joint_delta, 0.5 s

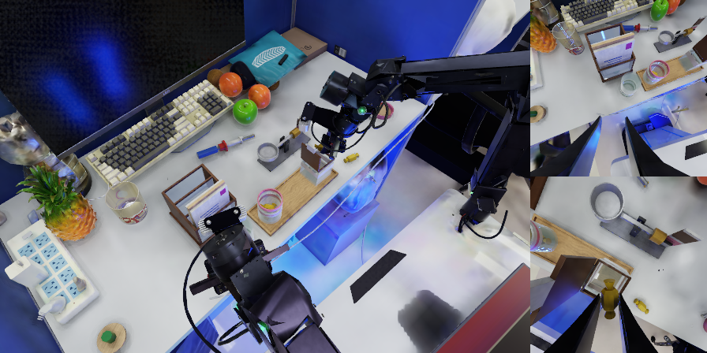R joints 33 99 82 -50 0 -3, 343 -81 116, 28 19 -94, 58 -82 0, 21. L joints -1 43 50 -56 8 11, 225 278 187, 62 -16 -77, -24 -97 0, 31. Camera 18 368 766, 44 -35 -83, -62 -78 0

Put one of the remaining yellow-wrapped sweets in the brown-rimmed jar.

R516511491522505509487 L500500500500500500501
